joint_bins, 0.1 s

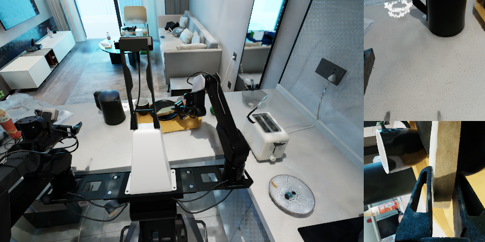R joints 19 131 -47 -69 20 71, 449 -107 89, 63 63 -46, -31 -33 -89, 15. L joints 2 0 -1 -3 -3 8, 148 329 282, 97 -3 -24, -6 -99 -11, 101. Camera -445 -89 777, 75 -6 -65, -8 -100 1

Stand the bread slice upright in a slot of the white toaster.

122 109 133 148 133 115 0 128 128 128 128 128 128 255
